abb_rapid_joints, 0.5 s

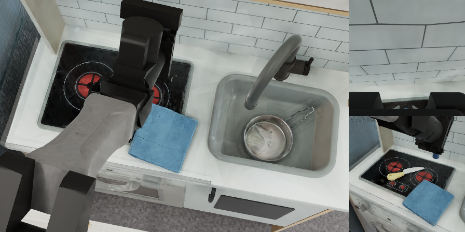R joints -6 103 57 11 -2 -2, 462 -48 141, 82 -6 -58, -7 -100 0, 18. Camera 92 -148 905, 32 6 -95, 18 -98 0
MoveAbsJ [-6.4,102.7,56.5,11.0,-2.0,-1.5], vmax, fine, tool0;
g_MoveTo 18.2;

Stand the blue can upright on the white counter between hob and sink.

MoveAbsJ [-16.7,108.1,61.0,10.4,-6.7,-4.8], vmax, fine, tool0;
g_MoveTo 13.1;
